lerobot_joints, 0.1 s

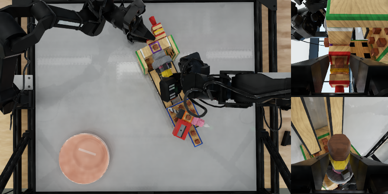R joints -3 85 47 -11 13 66, 62 -80 113, 27 60 -75, -35 79 51, 34. L joints 41 140 73 62 74 -87, 187 -24 112, -55 -83 -1, 0 1 -100, 31. Camera -5 -6 716, 1 1 -100, -1 -100 -1
{"right_j1.pos": -3.1, "right_j2.pos": 85.2, "right_j3.pos": 46.7, "right_j4.pos": -11.0, "right_j5.pos": 13.2, "right_j6.pos": 65.6, "right_grip.pos": 43, "left_j1.pos": 40.8, "left_j2.pos": 139.8, "left_j3.pos": 73.1, "left_j4.pos": 62.0, "left_j5.pos": 73.6, "left_j6.pos": -86.8, "left_grip.pos": 39}

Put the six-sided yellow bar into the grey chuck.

{"right_j1.pos": -3.0, "right_j2.pos": 85.0, "right_j3.pos": 46.4, "right_j4.pos": -10.8, "right_j5.pos": 12.7, "right_j6.pos": 65.4, "right_grip.pos": 61, "left_j1.pos": 41.1, "left_j2.pos": 139.7, "left_j3.pos": 73.0, "left_j4.pos": 61.7, "left_j5.pos": 73.0, "left_j6.pos": -86.9, "left_grip.pos": 57}
